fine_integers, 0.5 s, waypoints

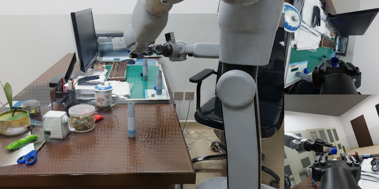R 439 12 244, 42 90 12, 87 -36 -33, 43. L 463 56 249, 48 -81 -34, 25 -24 94, 27. Camera -62 1186 488, 36 -87 -34, -92 -38 -1
43906,1191,24421,-14807,-6229,-13367,4265,46322,5553,24861,18315,5949,2941,2714

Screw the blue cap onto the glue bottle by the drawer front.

45544,5165,24980,-14685,-6190,-13301,4228,46218,5472,24803,18325,5943,2865,0
